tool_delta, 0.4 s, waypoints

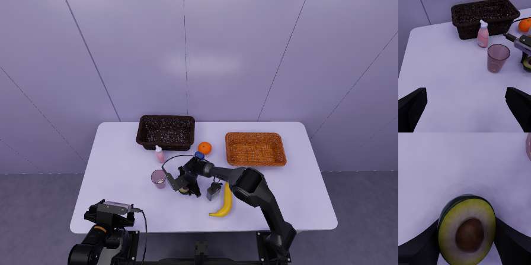R -33 1036 379, -12 99 -7, -56 -1 83, 58. L -282 838 238, 2 61 79, 98 13 -12, 100. Camera 1057, 2 83 56, 100 -2 0

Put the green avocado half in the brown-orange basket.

R506497462501499501460
